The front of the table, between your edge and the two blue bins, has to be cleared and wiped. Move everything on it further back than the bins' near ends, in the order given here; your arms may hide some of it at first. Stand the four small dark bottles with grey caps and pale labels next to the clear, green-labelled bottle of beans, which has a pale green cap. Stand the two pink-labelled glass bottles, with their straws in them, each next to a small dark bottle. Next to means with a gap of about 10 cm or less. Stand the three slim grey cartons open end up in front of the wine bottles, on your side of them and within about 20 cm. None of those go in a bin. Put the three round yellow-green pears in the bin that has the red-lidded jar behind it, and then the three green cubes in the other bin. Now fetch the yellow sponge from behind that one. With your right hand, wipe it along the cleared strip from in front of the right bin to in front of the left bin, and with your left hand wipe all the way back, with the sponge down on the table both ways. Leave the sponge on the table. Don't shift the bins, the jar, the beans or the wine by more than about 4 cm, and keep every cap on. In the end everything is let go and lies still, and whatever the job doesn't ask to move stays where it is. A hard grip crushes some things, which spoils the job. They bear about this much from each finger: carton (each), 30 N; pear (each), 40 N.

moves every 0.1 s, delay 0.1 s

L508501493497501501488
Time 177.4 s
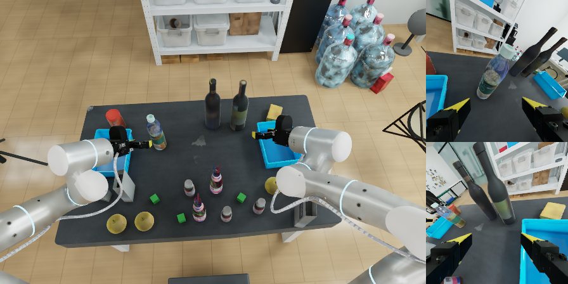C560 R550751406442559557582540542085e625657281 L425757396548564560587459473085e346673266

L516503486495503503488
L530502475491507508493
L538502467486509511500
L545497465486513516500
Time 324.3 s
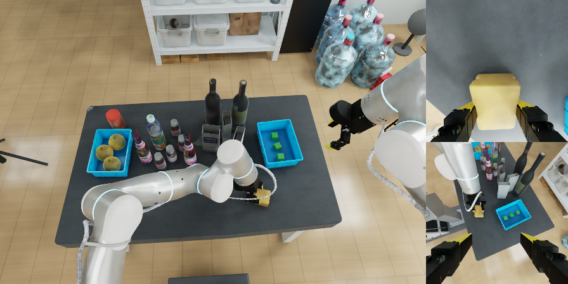C560 R598702370467594510529500596084e653662244 L558794350534594491525500597054e437682302

L565504496
L565505496
L554505496
L543505496
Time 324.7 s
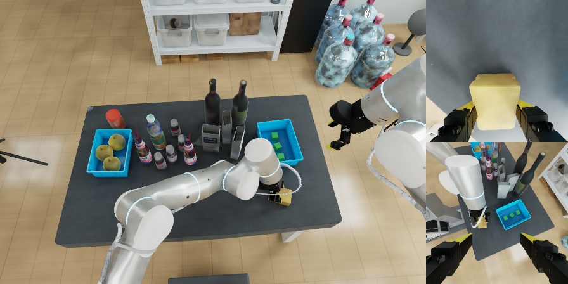C560 R598702370467594510529500596084e653662244 L581794351534594491526500597054e454690300

L524504497
L510504497
L502504497
L501504497
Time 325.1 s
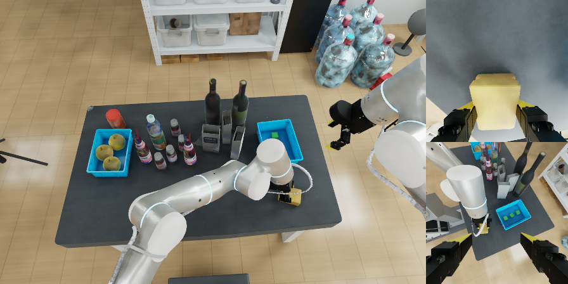C560 R598702370467594510529500596084e653662244 L587794351534594491526500596054e461694298

L500503497
L500503497
L500504497
L500504497
L500503497
L500504497
L500504497
L500503497
L500503497
L500503497500500501532
L500503497500500501532
L500492497500500500525
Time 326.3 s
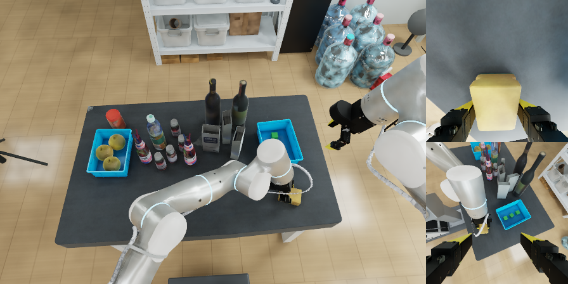C560 R598702370467594510529500596084e653662244 L587795351533594491526500596079e460693298

L501478499500500500506
L496458502
L492444504
L473442505
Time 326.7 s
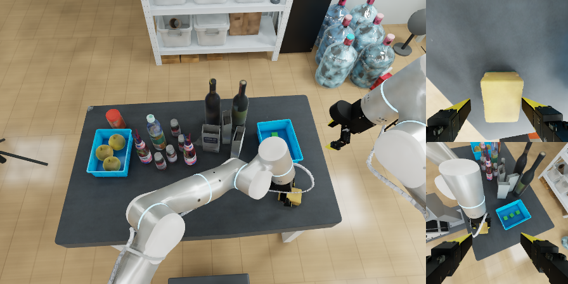C560 R598702370467594510529500596084e653662244 L584785349532594490527501596084e456686296

L457446504
L446453503
L444455502
L453464502
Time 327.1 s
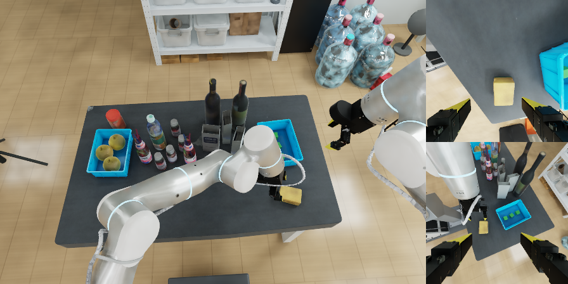C560 R598702370467594510529500596084e653662244 L566768349533594490527501596084e443672293

L462470502
L478483501
L491492502
L498498501
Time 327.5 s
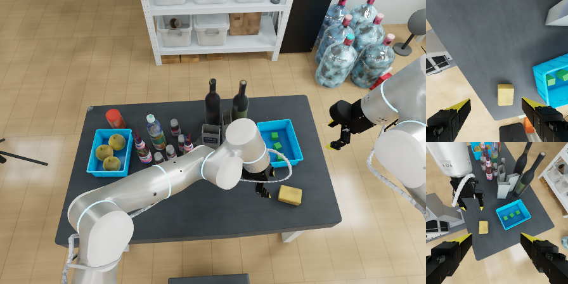C560 R598702370467594510529500596084e653662244 L557760349533594491526500596084e433665290

hold
L500498501
L500498501
L500498501
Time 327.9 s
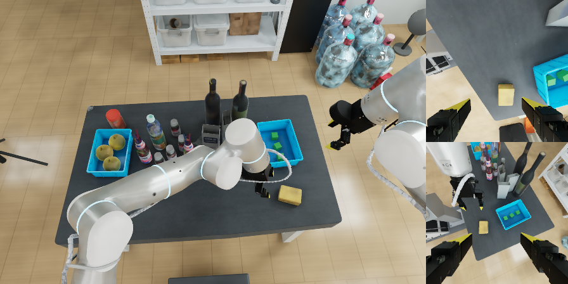C560 R598702370467594510529500596084e653662244 L557761348533594490526501596084e432664290

hold
hold
hold
hold
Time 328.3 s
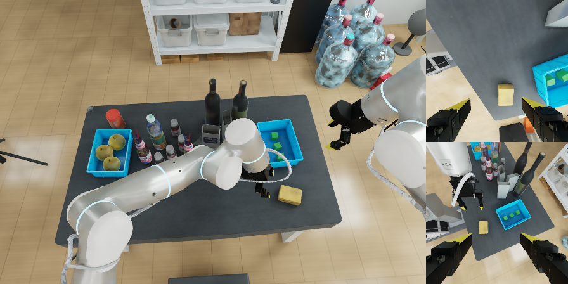C560 R598702370467594510529500596084e653662244 L557760349533594491526500596084e432664290

hold
hold
hold
hold
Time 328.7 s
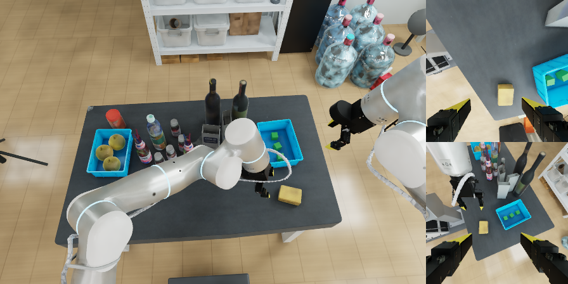C560 R598702370467594510529500596084e653662244 L557760349533594491526500596084e432664290

done
